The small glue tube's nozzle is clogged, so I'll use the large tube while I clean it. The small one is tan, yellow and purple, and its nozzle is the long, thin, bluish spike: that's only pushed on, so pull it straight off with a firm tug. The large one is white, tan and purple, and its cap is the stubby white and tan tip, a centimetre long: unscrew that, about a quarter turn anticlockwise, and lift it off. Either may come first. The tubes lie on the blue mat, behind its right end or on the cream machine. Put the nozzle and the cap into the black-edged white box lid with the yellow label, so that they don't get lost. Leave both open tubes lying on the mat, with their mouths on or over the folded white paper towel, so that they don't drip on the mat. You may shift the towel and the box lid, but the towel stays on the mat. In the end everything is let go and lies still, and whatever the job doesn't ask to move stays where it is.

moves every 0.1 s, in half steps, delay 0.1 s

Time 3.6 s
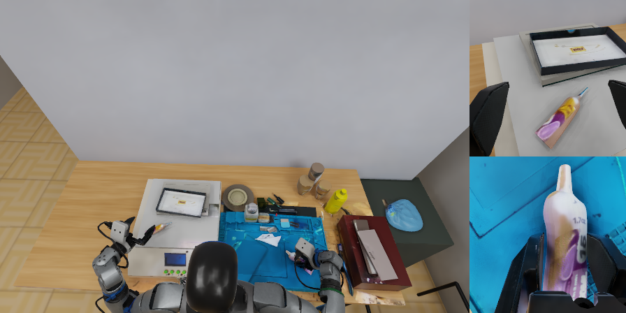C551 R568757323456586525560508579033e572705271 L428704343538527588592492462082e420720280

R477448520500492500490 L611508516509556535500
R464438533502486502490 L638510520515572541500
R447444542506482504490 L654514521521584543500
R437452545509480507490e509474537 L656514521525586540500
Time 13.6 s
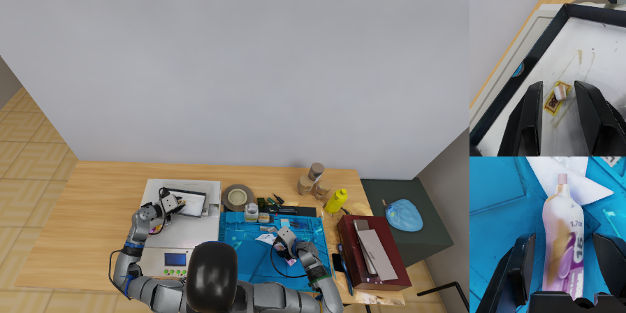C551 R554756333467589532577505564048e573704278 L456717369564546561548537421026e419711299

L504502500
hold
hold
hold
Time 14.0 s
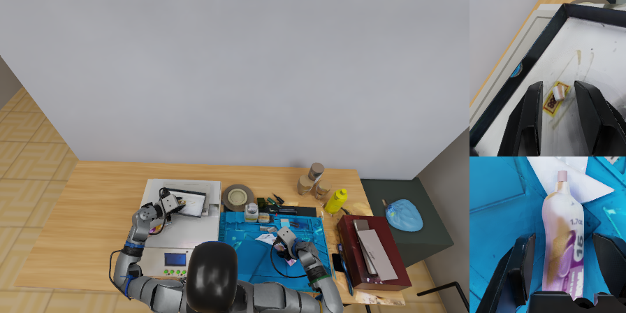C551 R554756333467589532577505564048e573703278 L456717369565546561548537421026e419710299

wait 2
R504474494 L496472494
R509450489 L491444491502498500500
R502434498505510512500 L498424496519478509500
R491434511510518523500 L510422503535460517500
R480448522513526535500 L482456471521456514500
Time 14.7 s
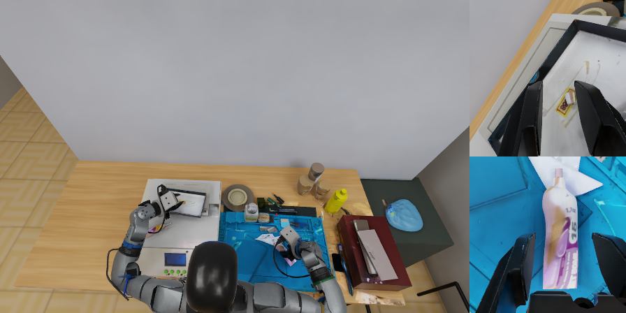C551 R555748332466587535580507560048e573702276 L456707369555542572554547430026e418708298

R474462526511530539500 L445488436502462506500
R474476526509530539500 L417514412479478493510
R480482524506526534500 L413510408473492488510
R481486519504520530500 L411512410467502484511
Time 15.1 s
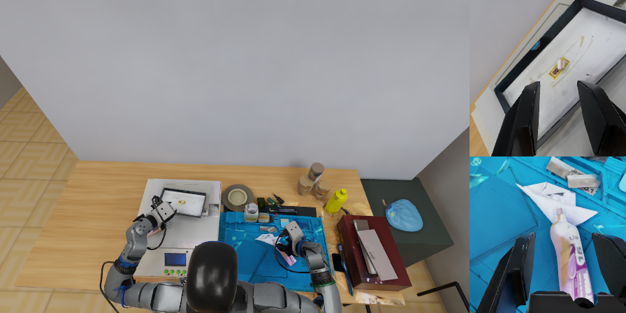C551 R550743337455576547586522546048e571708276 L445711355545551574564539434035e416709288

R483486517504518528500 L413512412465506485507
R485488515504516526500 L423516430469508488505
R485488513502514524500 L438520442471508490500
R487486511502510522500 L459524463479506493500
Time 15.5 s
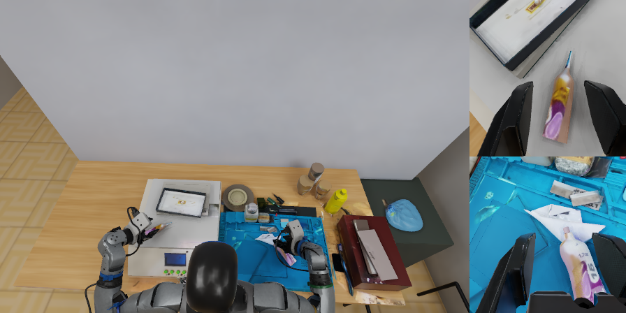C551 R547741340450568553586534538048e569713277 L432715341553561559563518425042e414707277

R487486509501508520500 L474526476484504495500e496476474
R490490507501506514500 L487516489492504499500e497478480
R492494505503502508500 L498504496
R494496500e504494496 L500494502
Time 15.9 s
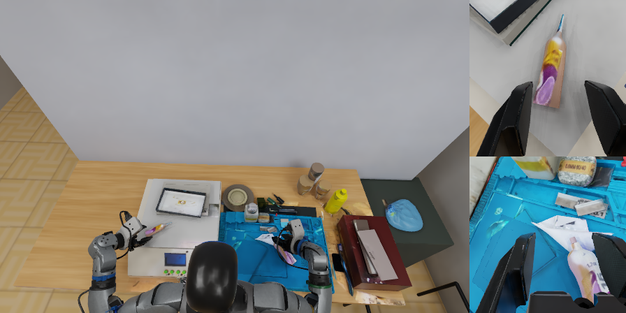C551 R546740341447564556585540534048e568715278 L428718338555564554562511423043e414705274

R494496500
R492496501
R494496500
R496498500
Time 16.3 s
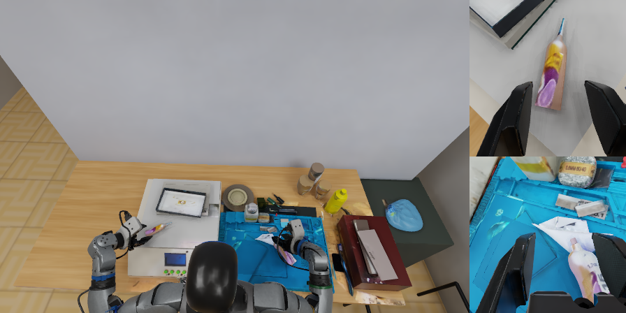C551 R546740341447563556585540534048e568714277 L429718338555564554562511422043e414705274

R496498500
hold
hold
hold
